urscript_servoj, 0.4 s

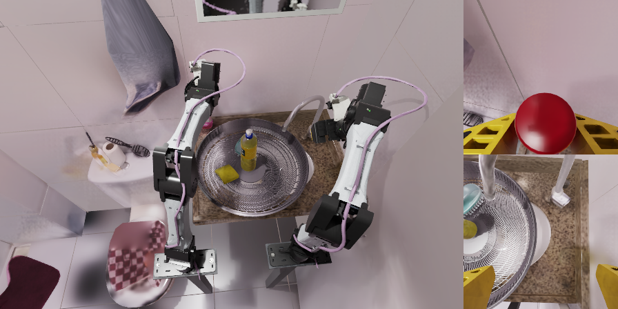R joints -30 80 90 -71 -15 -29, 299 -309 286, 54 0 -84, 6 -100 4, 87. L joints -16 114 108 -30 -26 -16, 555 102 274, 82 21 -53, 24 -97 -2, 39. Camera -171 36 930, 54 -3 -84, -8 -100 -1
servoj([-0.5158, 1.3957, 1.5695, -1.2353, -0.2647, -0.5113]) # right
rq_move(19) # right
servoj([-0.2837, 1.9839, 1.8775, -0.5161, -0.4485, -0.2797]) # left
rq_move(149) # left

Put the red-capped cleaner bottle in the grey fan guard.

servoj([-0.5698, 1.4749, 1.7026, -1.3448, -0.3339, -0.5993]) # right
rq_move(16) # right
rq_move(167) # left
